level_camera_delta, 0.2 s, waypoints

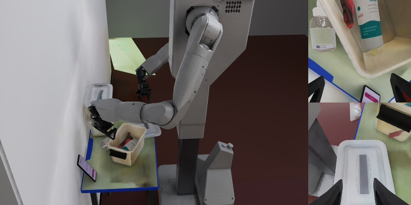R -56 1215 1770, 18 61 -77, -97 -1 -23, 42. L -261 1175 1395, 20 97 15, 69 -3 -72, 89. Base. Camera 1351, 0 56 83, 100 0 0

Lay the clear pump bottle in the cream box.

R500500500500500500499 L491500533500501501495 B500500500
